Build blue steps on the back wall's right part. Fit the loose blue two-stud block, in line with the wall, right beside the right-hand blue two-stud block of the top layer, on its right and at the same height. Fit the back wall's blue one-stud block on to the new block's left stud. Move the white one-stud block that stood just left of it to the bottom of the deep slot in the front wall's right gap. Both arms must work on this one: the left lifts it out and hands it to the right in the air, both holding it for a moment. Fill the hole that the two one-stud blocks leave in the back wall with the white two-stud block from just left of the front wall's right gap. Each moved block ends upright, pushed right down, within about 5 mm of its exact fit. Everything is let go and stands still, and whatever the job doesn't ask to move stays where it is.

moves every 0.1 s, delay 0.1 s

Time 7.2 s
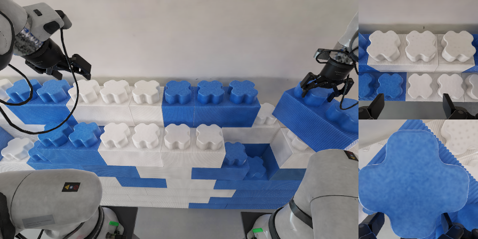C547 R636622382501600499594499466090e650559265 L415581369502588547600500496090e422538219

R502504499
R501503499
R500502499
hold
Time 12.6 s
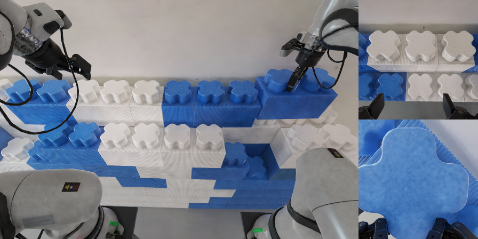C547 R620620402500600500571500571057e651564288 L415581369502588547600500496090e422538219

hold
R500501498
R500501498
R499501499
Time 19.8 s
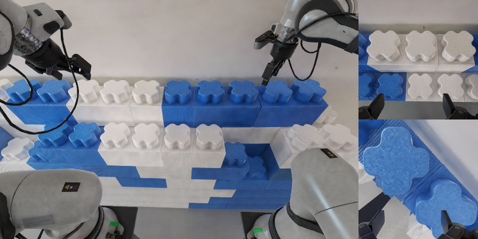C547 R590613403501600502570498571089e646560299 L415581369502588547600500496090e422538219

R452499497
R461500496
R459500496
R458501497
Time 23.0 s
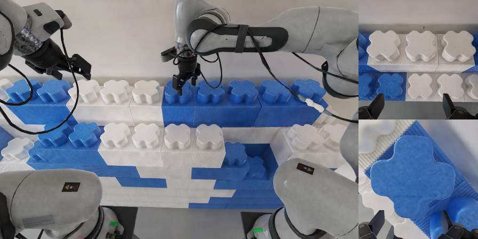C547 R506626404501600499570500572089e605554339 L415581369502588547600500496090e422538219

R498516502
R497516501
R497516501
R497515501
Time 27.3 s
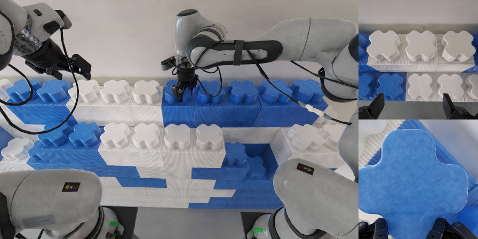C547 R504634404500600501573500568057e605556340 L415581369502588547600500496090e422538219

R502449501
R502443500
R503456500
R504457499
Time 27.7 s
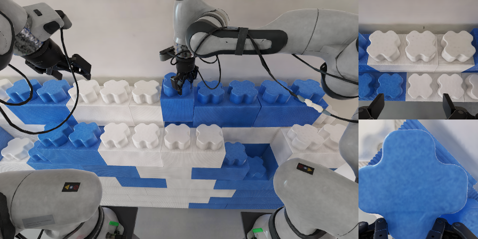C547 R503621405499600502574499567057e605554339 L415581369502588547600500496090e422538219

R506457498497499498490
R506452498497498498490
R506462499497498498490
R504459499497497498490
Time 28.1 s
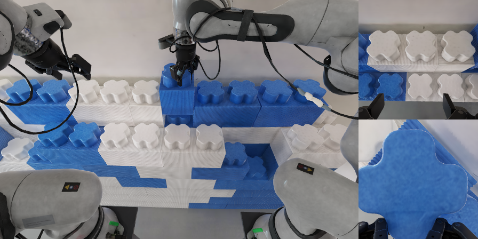C547 R503610405499600502575499566057e603550337 L415581369502588547600500496090e422538219

R503457499497497498490
R503451498497497499490
R503460499497497499490
R503458498497497499490
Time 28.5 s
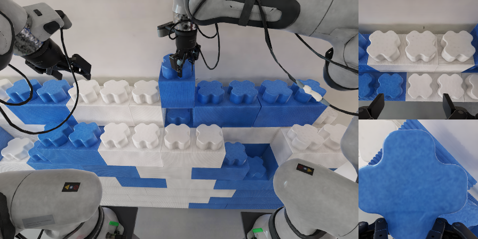C547 R503598405499600503575499567057e601546336 L415581369502588547600500496090e422538219

R503456498497497499490
R503450497497497499490
R502460497497497499490
R507458497497497499490
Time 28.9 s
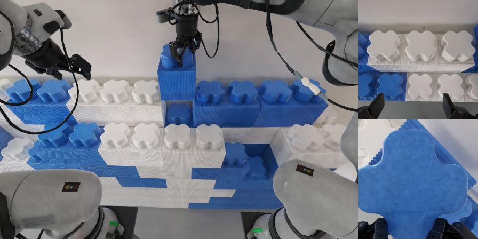C547 R504587405499600502575499566057e598543334 L415581369502588547600500496090e422538219

R512457497497497499490
R513461497497497499490
R525469497497497500490e502484485 L507508508500505500500
R536479496497497500490e515488483 L514516516500511500500
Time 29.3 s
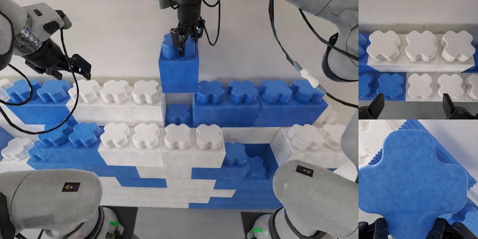C547 R507578405500600502575498566057e597540332 L415581369502588547600500495090e421537219

R543487495497497500490 L519522522499515500500
R551492494497497500490 L522528526498517499500
R552497492497497500490 L523530528498518499500
R552500490497496500490 L524530530498518499500
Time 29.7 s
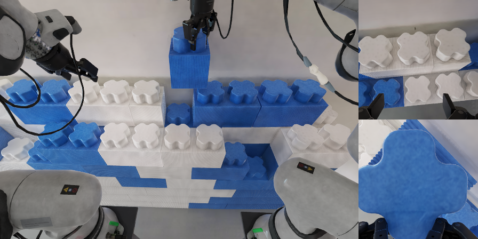C547 R520575407501600502575498566057e602538328 L420587374508588546598501481090e417533223

R536502489497496501490 L518522523498513499500
R534502488497495501490 L518521522498513499500
R535503488497495502490 L519520523499514499500
R541503488497495502490 L521521526499516499500
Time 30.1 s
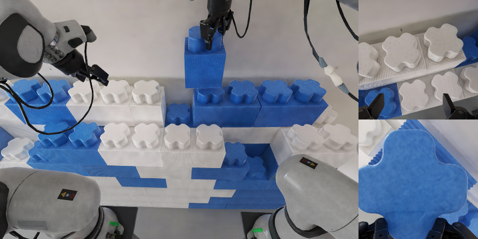C547 R532575406503600503575496566057e610538324 L425594380513589543595502468090e412527232

R533503490497496503490 L517516521499513498500
R536503491497496503490 L518518523499513498500
R538503492497495503490 L519518525499514498500
R543503492498495502490 L522521528499516499500
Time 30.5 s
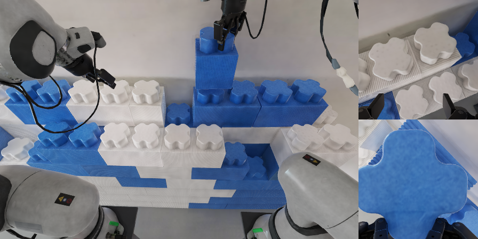C547 R543575405502600502575497566057e617539320 L430599385519589541590502455090e408522240

R533502493498495502490 L517516523498512499500
R536503494499495502490 L517518525498513499500
R539503494499495502490 L518519527498514499500
R545503495499495501490 L521522530499516499500
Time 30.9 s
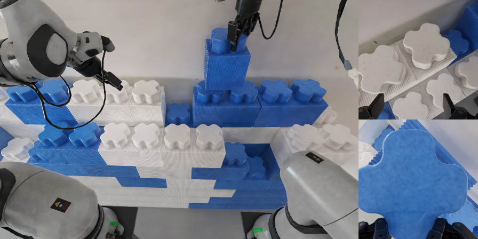C547 R554575404501600501575499566057e623540316 L435604390524590537583501444090e405518250

R535503495500496501490 L516518525499512499500
R537503496500496502490 L517519526499512500500
R539504496500495502490 L518520527499513500500
R545504496500495501490 L520522529499515499500
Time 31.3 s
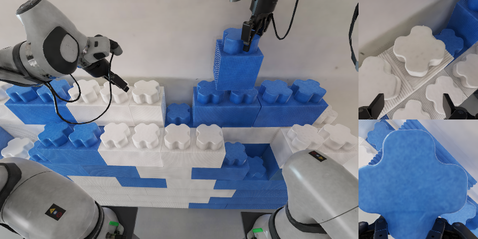C547 R565576404501600501575499566057e628542312 L440610395529590533574501433090e404514262

R535503495499495501490 L515518524499511499500
R536503495499495501490 L509512518499507500500
R539503495500495501490 L504506513
R544504496500495501490 L503501508
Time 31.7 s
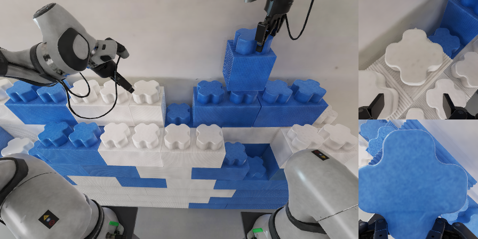C547 R577576404501600500574499567057e633544308 L443615400531591529568500427090e405512271

R535503495500496501490 L503499506
R537503495500496502490 L503499504
R539503495500495501490 L502500503
R544504495500495501490 L502501503
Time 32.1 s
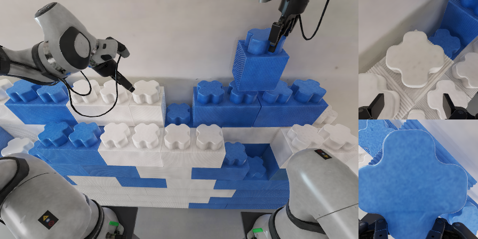C547 R588576404501600501574499567057e636546304 L443614401533590529567500426090e406512272

R534503495499495501490 L501502502
R535503495499495502490 L501502502
R538503496499495502490
R542502497500495501490
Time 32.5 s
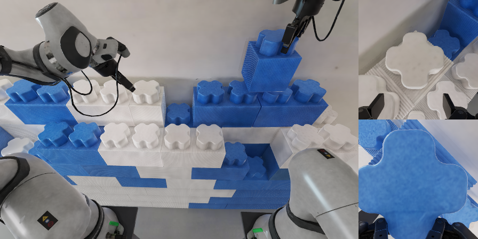C547 R599577403501600501574499567057e639548300 L444615401533590529567499426090e406512273

R535501497500496502490
R530504497499496502490
R525506497499496502490
R522507498499496501490
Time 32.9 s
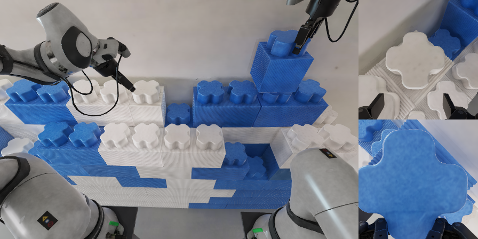C547 R609578402501600501574499567057e642550298 L444615401532590529567499426090e406512273

R520508499499496501490
R518508498499496501490
R515508498499496501490
R514507498499496501490
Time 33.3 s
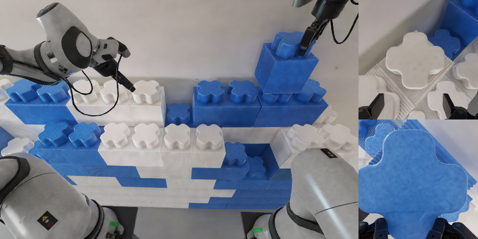C547 R614580402501600502574498567057e643552296 L444615401532590529567499426090e406512273

R513507498499495501490
R513507498499495501490
R512507498499496501490
R510506498499496501490
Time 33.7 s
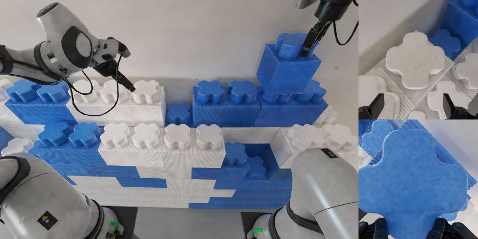C547 R617581402501600502574498568057e644553296 L444615401532590529567499426090e406512273

R507505498499496501490
R505504499499496501490
R504503499499496501490
R504503499499496501490
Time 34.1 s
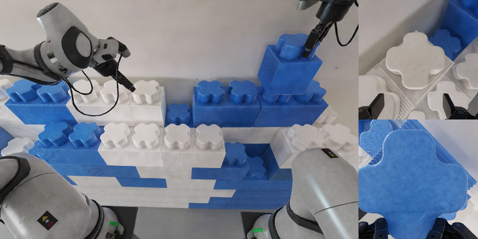C547 R617581402501600501574499567057e644553295 L444615401532590529567499426090e406512273

R504503499499496501490
R504503499499497501490
R503502499
hold
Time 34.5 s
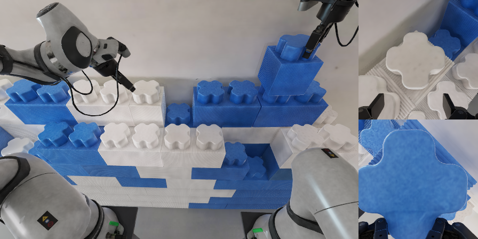C547 R619582402500600501572499570057e645554295 L444615401532590529567499426090e406512273

hold
hold
R498499500
R498498500
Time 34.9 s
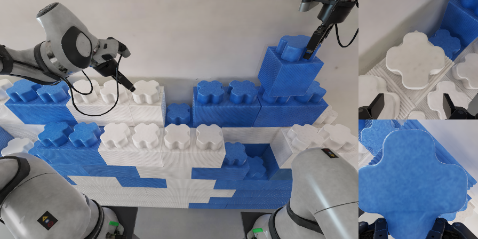C547 R619582402499600501571500570057e645554295 L444615401532590529567499426090e406512273

R498498500
R498498500
R499499500
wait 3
R500502500 L502507500501499500488
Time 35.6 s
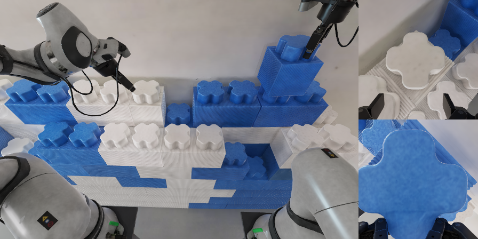C547 R618582402499600501571500570057e645554296 L444615401532590529567499426090e406512273

R500505500501501501490 L504515502501499500488
R500508500 L506523503500499500489
R500512500 L508529505
R500517500 L507531509
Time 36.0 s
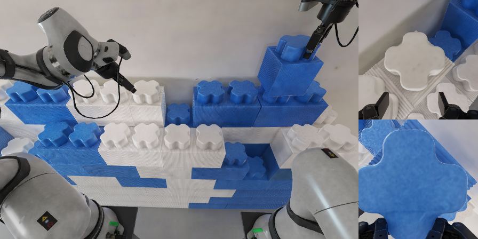C547 R619582402500600501571500570057e645555296 L445618401534589530568499427078e406512275

R499522500 L507531512
R498529500 L506531514499500503500
R497532500502501502490 L506529514499500503500
R497528499502502502490 L504523512499500503500
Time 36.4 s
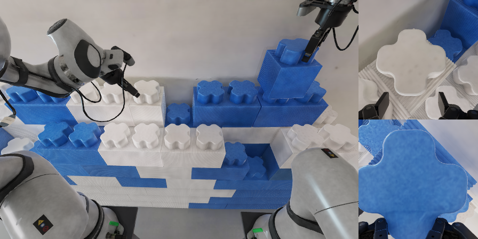C547 R619587402499600500571501571057e646557296 L447625402535589530568498427078e408511280

R499527498502502501490 L503521512499500503500
R500525497502502501490 L502518512
R499523497 L502516513
R499519497502502501490 L502514512500501503500
